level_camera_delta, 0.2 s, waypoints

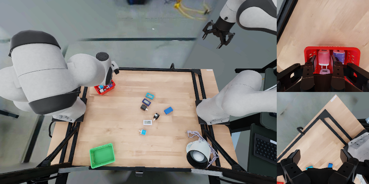R 414 532 547, 0 100 0, 70 0 -72, 85. L -223 877 489, -12 99 9, 57 14 -81, 33. Camera 930, 2 91 41, 100 -2 0

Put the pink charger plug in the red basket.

R500500500 L501485497500500500501
